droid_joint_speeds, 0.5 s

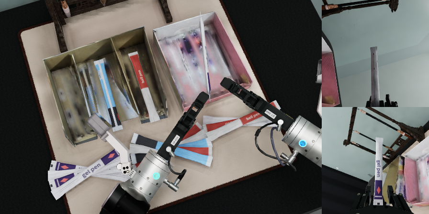R joints -15 34 -4 -108 93 18 12, 460 -168 174, 80 59 -2, 24 -35 -91, 34. L joints -15 12 47 -74 -94 9 -30, 454 -115 156, 59 -76 26, -29 10 95, 17. Camera 179 49 1000, 31 -9 -95, -28 -96 0

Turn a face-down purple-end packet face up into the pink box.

[0.04, -0.08, -0.03, 0.03, 0.06, 0.00, -0.02, 0.51, 0.03, -0.04, -0.03, 0.00, -0.08, 0.01, 0.00, 0.83]
